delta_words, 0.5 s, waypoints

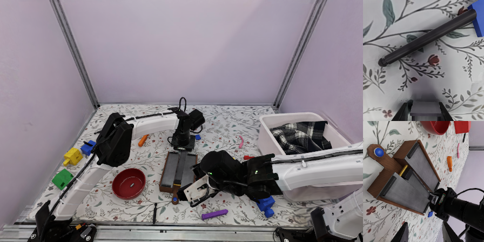R 46 516 337, -50 64 59, -42 -77 48, 42. L 6 634 544, 3 97 25, 99 1 -15, 37. Camera 649, 0 64 77, 100 1 0

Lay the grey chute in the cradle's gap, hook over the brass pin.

R tipaway 0 open 1 L right 1 down 4 away 4 tipaway 1 close 2
